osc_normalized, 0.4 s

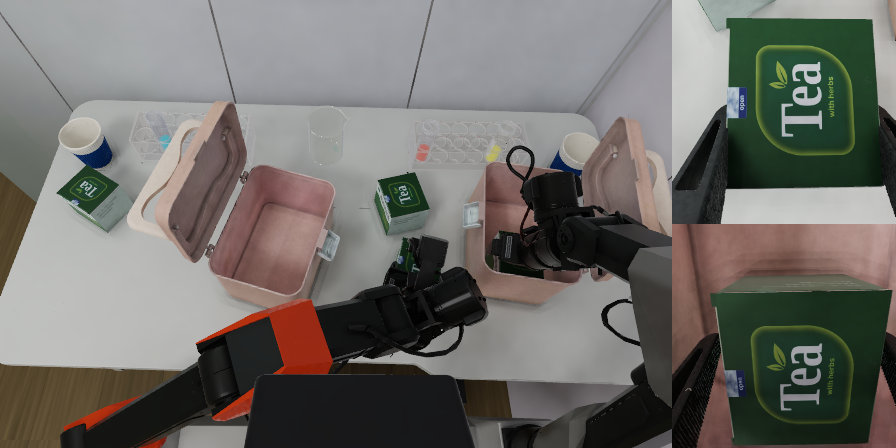R 310 -317 62, 32 -6 -94, -15 -99 1, 86. L 275 -139 62, 74 -19 -64, -26 -97 -1, 70. Camera 2 9 776, 46 -1 -89, 1 -100 2

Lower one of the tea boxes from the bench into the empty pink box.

[-0.119, 0.077, 0.458, 0.010, -0.033, 0.046, -0.73, 0.019, 0.048, 0.212, 0.018, 0.102, -0.030, -0.31]
